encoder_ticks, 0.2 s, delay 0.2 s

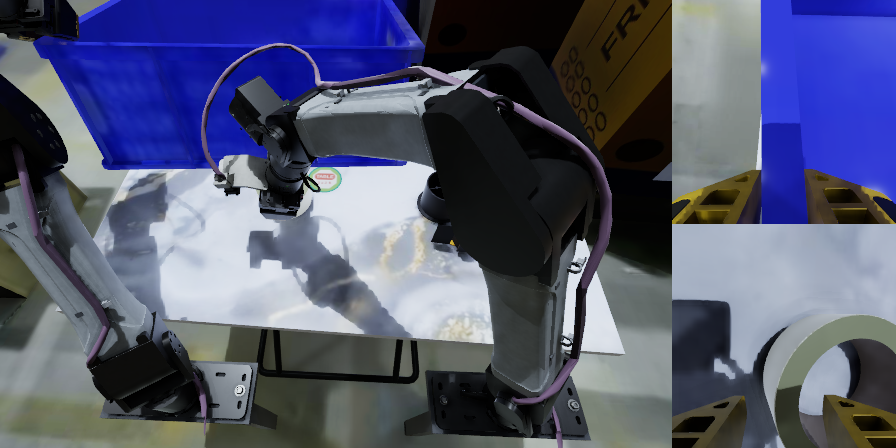R joints 48 116 85 -36 -3 -46, 308 127 70, 23 32 -92, 97 4 26, 39. L joints 30 125 147 -84 16 22, 444 435 285, 53 -2 -85, 6 -100 6, 21. Camera -61 -1 562, 54 3 -84, 4 -100 -1
2597,3370,3018,1641,2017,1524,39,2390,3469,3717,1097,2234,2294,21

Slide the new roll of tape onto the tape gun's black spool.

2586,3386,2987,1678,2002,1514,29,2390,3469,3717,1097,2234,2294,0
